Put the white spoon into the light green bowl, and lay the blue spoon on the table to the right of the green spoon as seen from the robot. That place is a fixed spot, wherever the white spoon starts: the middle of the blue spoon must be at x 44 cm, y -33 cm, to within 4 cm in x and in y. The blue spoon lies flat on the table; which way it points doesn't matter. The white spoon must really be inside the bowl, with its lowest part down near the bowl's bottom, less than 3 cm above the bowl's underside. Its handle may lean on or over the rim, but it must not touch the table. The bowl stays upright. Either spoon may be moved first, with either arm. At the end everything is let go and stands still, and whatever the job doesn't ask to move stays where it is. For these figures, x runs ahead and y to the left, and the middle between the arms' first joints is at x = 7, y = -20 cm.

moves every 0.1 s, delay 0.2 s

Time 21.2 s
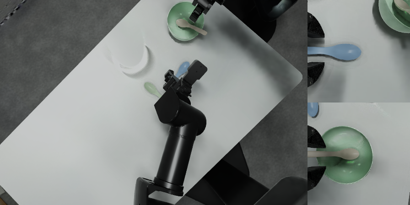C586 R539683340497599510558494581032e599595300 L524716289510589544579521442044e508622187

L499475494
L499459492
L500449490
L500454492e478496494
L501463495e480495499
L498480498
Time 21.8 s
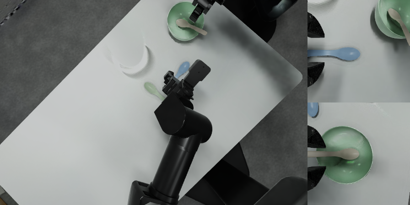C586 R539683340497599510558494581032e599595300 L523700284510589544579520442044e503623181

L501493500
hold
hold
hold
hold
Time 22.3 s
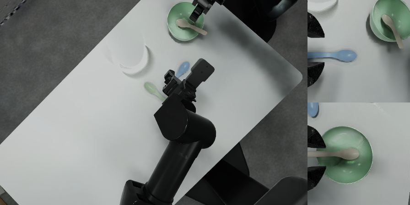C586 R539683340497599510558494581032e599595300 L523692283509589545579521442044e498621181

hold
hold
hold
hold
hold
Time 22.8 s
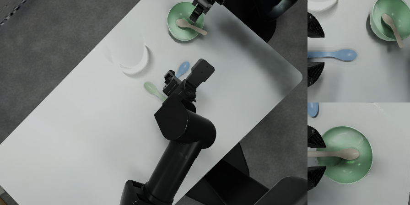C586 R539683340497599510558494581032e599595300 L523693283509589545579521442044e498621181

hold
hold
hold
hold
hold
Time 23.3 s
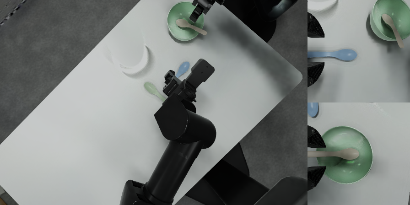C586 R539683340497599510558494581032e599595300 L523693283510589545579521442044e498621181

done
